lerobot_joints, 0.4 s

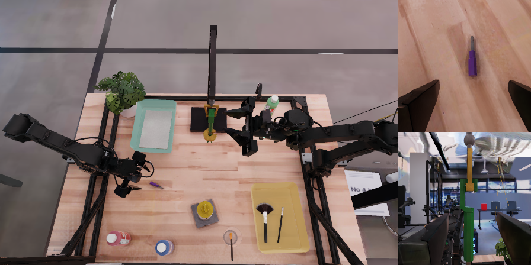R joints -6 71 42 49 -4 2, 34 -56 403, 3 94 34, 100 -4 1, 49. L joints -16 50 17 -26 -4 10, -51 255 55, -8 -52 -85, -90 40 -16, 72. Camera -296 12 1025, 43 2 -90, 1 -100 -1
{"right_j1.pos": -6.4, "right_j2.pos": 71.2, "right_j3.pos": 41.8, "right_j4.pos": 49.1, "right_j5.pos": -4.3, "right_j6.pos": 1.6, "right_grip.pos": 61, "left_j1.pos": -16.3, "left_j2.pos": 49.8, "left_j3.pos": 16.6, "left_j4.pos": -26.3, "left_j5.pos": -4.4, "left_j6.pos": 10.1, "left_grip.pos": 90}

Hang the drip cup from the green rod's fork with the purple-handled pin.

{"right_j1.pos": -6.4, "right_j2.pos": 71.2, "right_j3.pos": 41.8, "right_j4.pos": 49.1, "right_j5.pos": -4.3, "right_j6.pos": 1.6, "right_grip.pos": 62, "left_j1.pos": -14.2, "left_j2.pos": 51.5, "left_j3.pos": 16.2, "left_j4.pos": -24.3, "left_j5.pos": -2.1, "left_j6.pos": 11.1, "left_grip.pos": 40}
